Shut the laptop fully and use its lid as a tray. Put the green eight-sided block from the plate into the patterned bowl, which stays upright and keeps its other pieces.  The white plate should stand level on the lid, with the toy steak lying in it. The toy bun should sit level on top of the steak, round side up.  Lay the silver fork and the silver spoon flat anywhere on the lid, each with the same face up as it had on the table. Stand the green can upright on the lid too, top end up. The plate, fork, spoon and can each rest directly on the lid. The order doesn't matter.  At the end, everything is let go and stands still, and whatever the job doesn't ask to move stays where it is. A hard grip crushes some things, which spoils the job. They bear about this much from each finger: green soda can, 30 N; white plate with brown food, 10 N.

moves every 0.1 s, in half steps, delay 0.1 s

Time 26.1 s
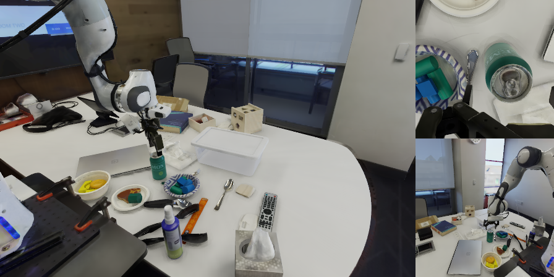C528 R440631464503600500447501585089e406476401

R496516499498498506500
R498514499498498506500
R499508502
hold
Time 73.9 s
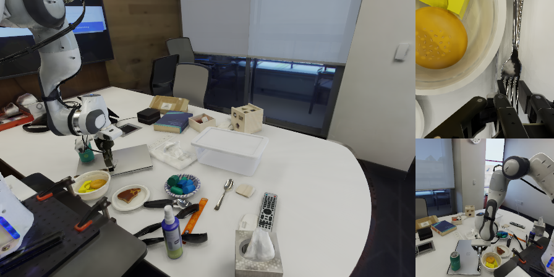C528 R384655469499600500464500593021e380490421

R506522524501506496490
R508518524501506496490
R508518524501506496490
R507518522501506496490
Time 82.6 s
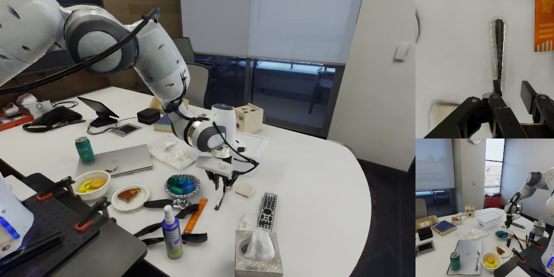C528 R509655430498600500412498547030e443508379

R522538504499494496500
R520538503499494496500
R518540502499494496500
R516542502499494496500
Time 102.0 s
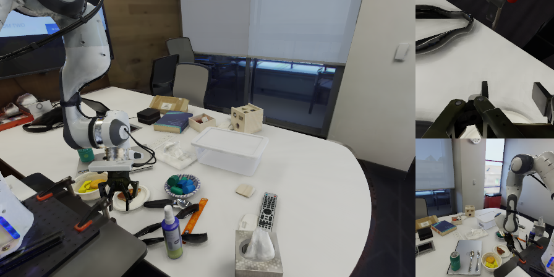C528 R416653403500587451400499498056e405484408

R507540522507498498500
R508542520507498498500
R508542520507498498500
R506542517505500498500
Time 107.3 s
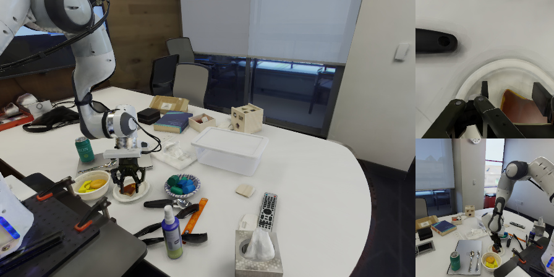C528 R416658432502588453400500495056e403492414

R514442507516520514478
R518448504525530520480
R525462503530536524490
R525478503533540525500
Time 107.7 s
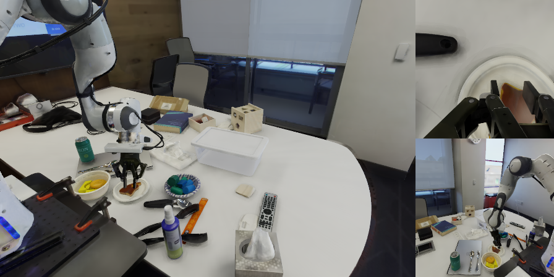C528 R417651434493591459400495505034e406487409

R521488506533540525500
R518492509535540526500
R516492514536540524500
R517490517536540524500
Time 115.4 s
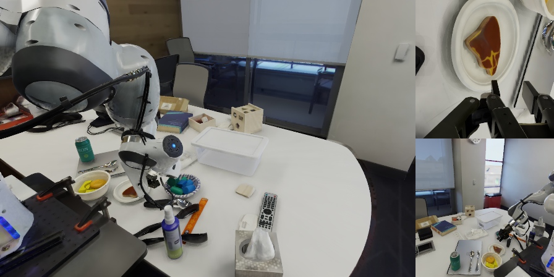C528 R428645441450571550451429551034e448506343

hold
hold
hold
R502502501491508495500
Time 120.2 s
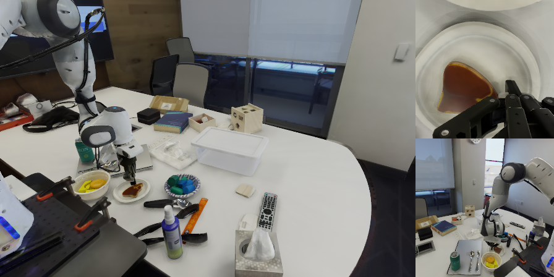C528 R413662451501600500492500600000e389496422

R499494497
R499494497
R497494497
R497494497
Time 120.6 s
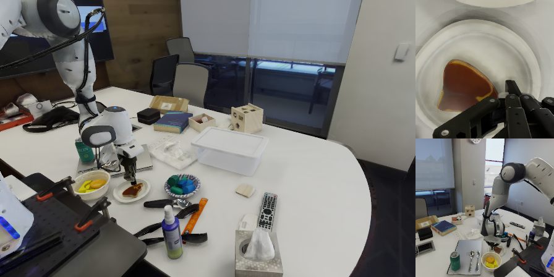C528 R414662451501600500492500600000e389496422

R497496497
R496496494
R496498494
R497498497
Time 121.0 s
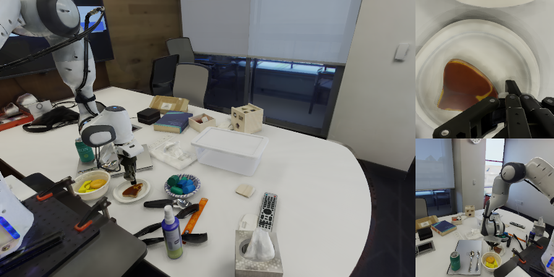C528 R414661451501600500491500600000e389495421

hold
hold
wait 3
R498502506
R500502513
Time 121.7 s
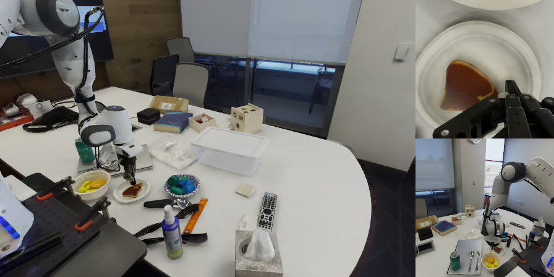C528 R413661451501600500492500600000e389495421

R501502515
R503502522
R503502527
R506504525
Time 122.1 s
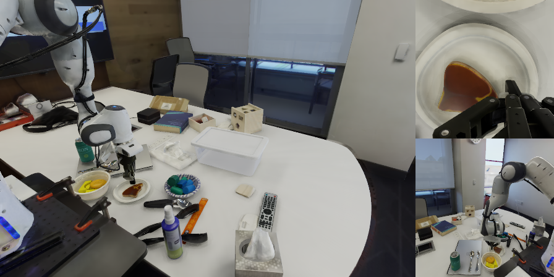C528 R413661452500600499491501600000e388495421

R505504527
R505506527
R506506525
R505508527
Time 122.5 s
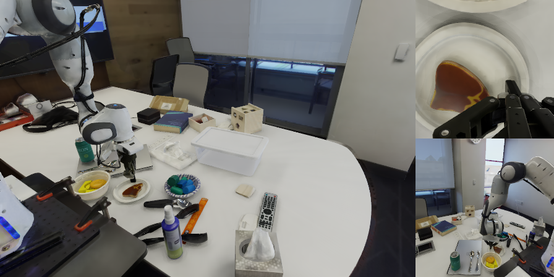C528 R413660454500600499491501600000e386495422

R507508528
R507510526
R507510528
R507512528
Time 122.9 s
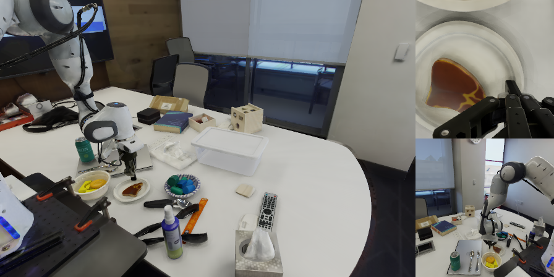C528 R413660457500600499492501600000e384495422

R506514525
R507514528
R507516528
R507518526
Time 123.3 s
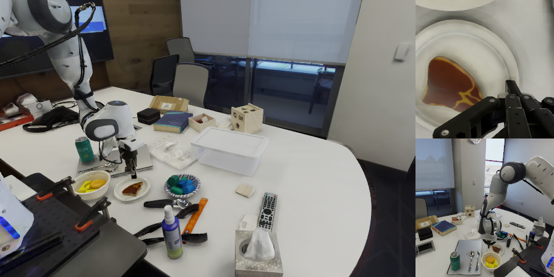C528 R413659459500600500492500600000e383494422

R507518526
R509520527
R508522524
R509522527
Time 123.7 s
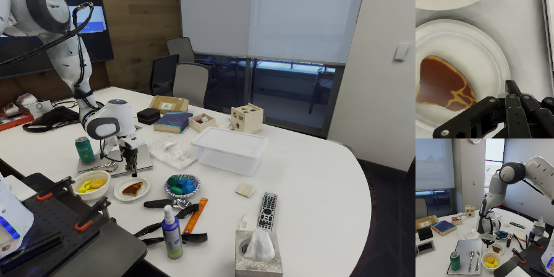C528 R413659462500600500492500600000e382495423

R509522529
R509522527
R509522529
R509522529
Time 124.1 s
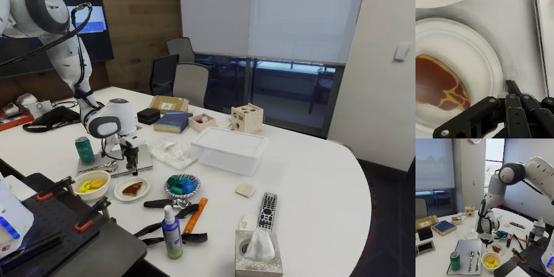C528 R413659464500600500492500600000e380495423

R507522526
R509520522
R509520516
R509520512
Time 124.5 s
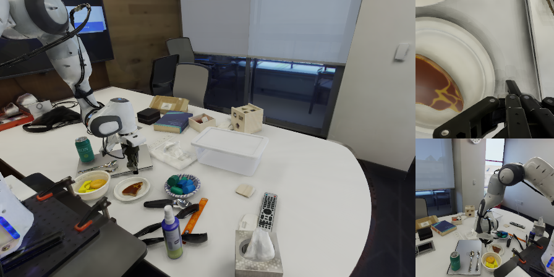C528 R413659466500600500492500600000e380496424

R509520510
R507522509
R507520509
R507520509
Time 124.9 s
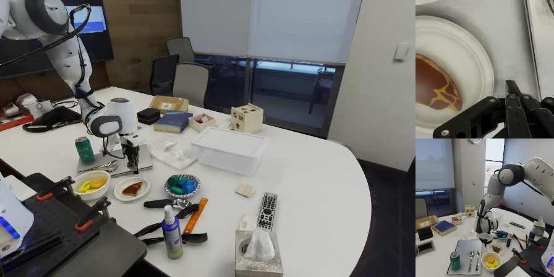C528 R413659467500600500492500600000e379497424

R506514506
R502508505
hold
hold
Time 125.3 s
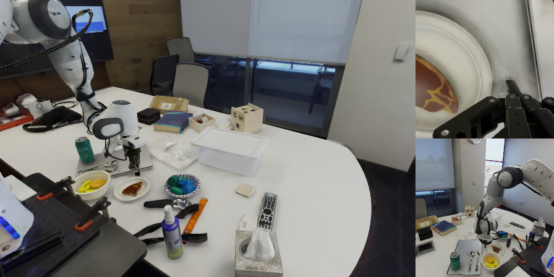C528 R414662468500600500491501600000e380499425

R498496499
R499496497
R501496498
R501496498
R499496497
R499496497
R499496497
R499496497
R499496497
R499496497
R499496497
R499496497
R499496497
R499496497
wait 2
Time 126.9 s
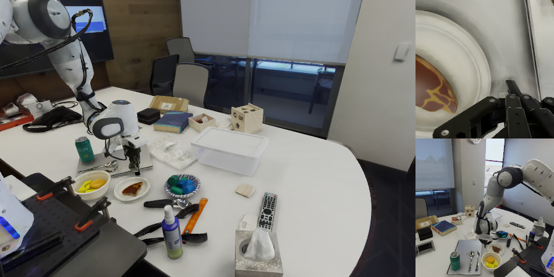C528 R414661468501600500491500600000e379499425

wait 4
R499504502
R499508502
R499510502
R499514502
R499516502
R499518502
R502522501
R502524501
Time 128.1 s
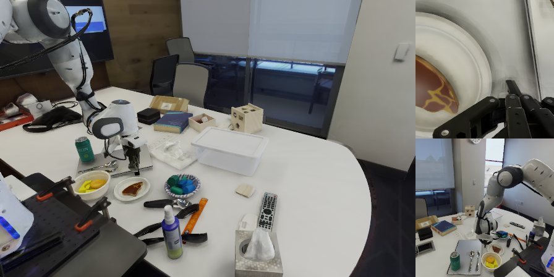C528 R413661467500600499491501600000e379499425

R503526503
R504526506
R505526508
R505528510
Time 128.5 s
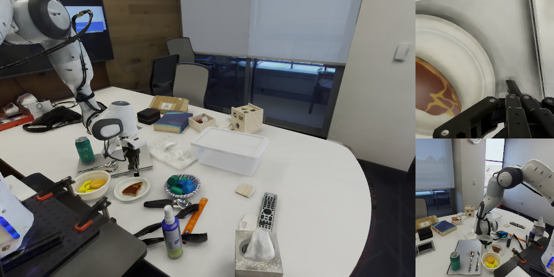C528 R413662466500600499491501600000e379500425

R507528511
R508530514
R508530514
R500500500500500500500
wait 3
R500464494500496500500
R500430489500490500500
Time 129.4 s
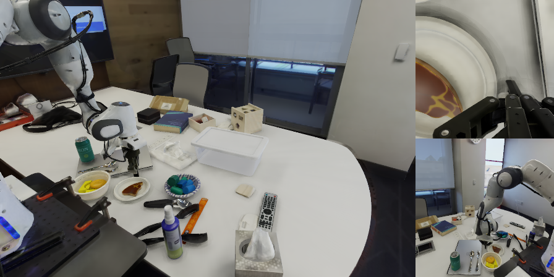C528 R413663466500600498491502600000e379499425

R500416470500474500540
R500414453500458500540
R498438435499446502540
R501462426500442500540
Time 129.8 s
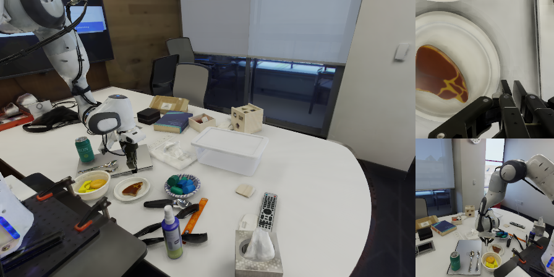C528 R412654463500600499480501598015e380491421

R504482425500440500536
R507494428502440501527
R505498434502440501519
R506500438502440501510
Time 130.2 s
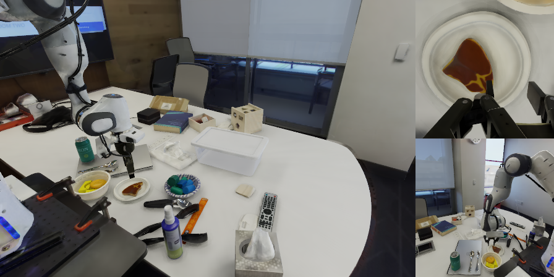C528 R412651452500600498454502589050e385485417

R505498440504438501500
R504498442504438499500
R504498442504440499500
R504498442504440499500
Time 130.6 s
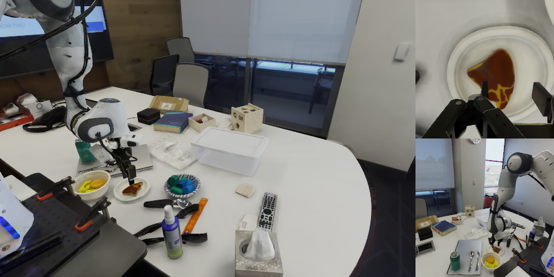C528 R413652442500600498430502571056e393484414

R504498442504440501500
R503498444504440501500
R505500444504440501500
R505500444504440499500
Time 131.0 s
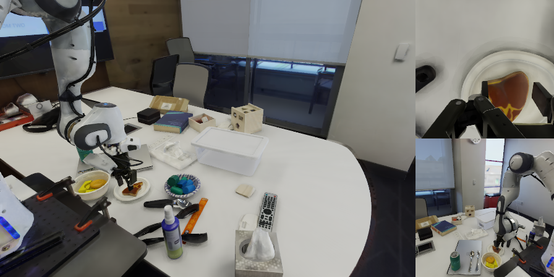C528 R413652433500600498412501548056e399484411

R505504444504440499500
R505508444504440499500
R508522454504450499500
R512534466503462499500
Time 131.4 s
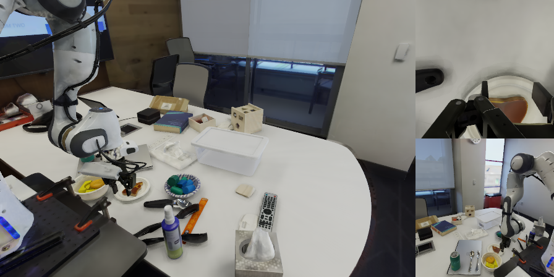C528 R412652424500600499402500522056e404484409

R512542479503472499500
R513544488503478499500
R512538496504484499500
R516536502505488498500
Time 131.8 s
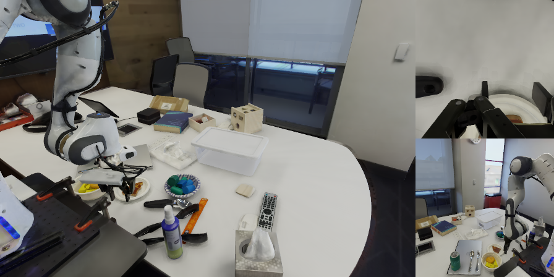C528 R411655419499600498400499509056e407487409

R519536507505492498500
R520538509503494497500
R517540511503494499500
R517540511503494499500
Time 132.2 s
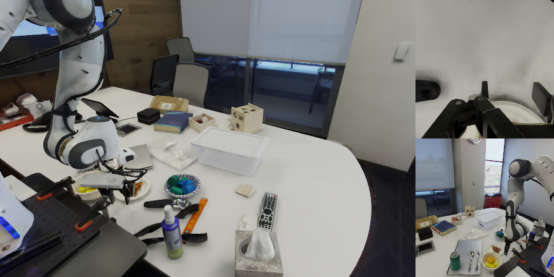C528 R411658418499600498400499506056e408490410

R517536511503494497500
R518530509503496497500
R518524509505496498500
R518520509503496497500
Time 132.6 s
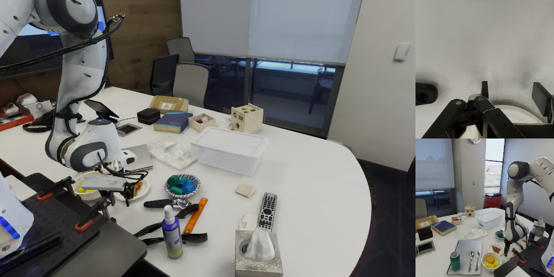C528 R411660418499600498400499506056e409493412

R517518511503496497500
R517518511503496497500
R516516508
R509512503
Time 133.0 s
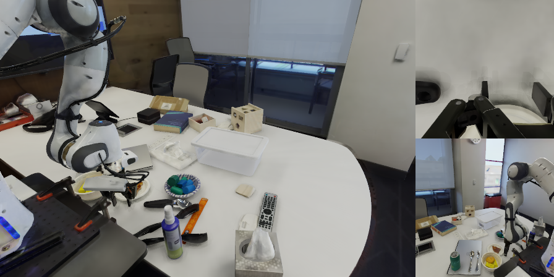C528 R413661419500600499400500505056e409494412

R504508501
hold
hold
R499496502
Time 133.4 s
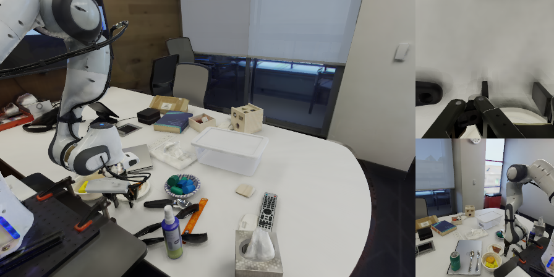C528 R414663419501600500400501504056e410496413

R500496500
R500496500
R500496500
R498496499
R498496499
R498496499
R498496499
R498496499
R498496499
R498496499
R498496499
R498496499
R496496499
R496496499
R496498499
hold
